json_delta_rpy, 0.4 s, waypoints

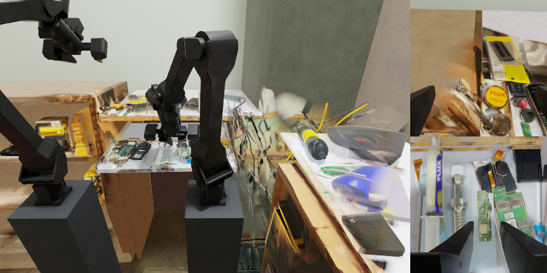R 271 -79 55, 47 -3 -88, -3 -100 2, 22. L 354 215 336, 79 1 -62, 3 -100 1, 86. Camera -431 -188 465, 88 0 -48, 0 -100 0

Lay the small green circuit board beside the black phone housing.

{"right": {"position": {"x": 5.7, "y": -1.8, "z": -35.7}, "rotation": {"roll": 0.2, "pitch": 3.2, "yaw": 1.0}, "grip": 0.24}}
